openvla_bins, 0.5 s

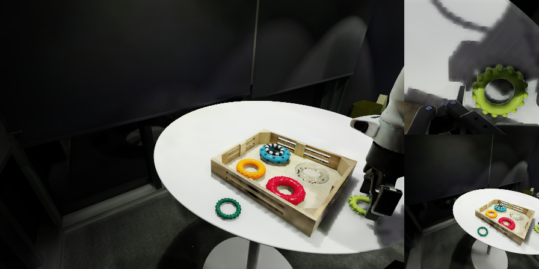R 389 166 462, 3 88 47, -49 42 -76, 85. Camera 396, -4 -88 -48

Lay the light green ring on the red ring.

128 128 128 128 127 128 131
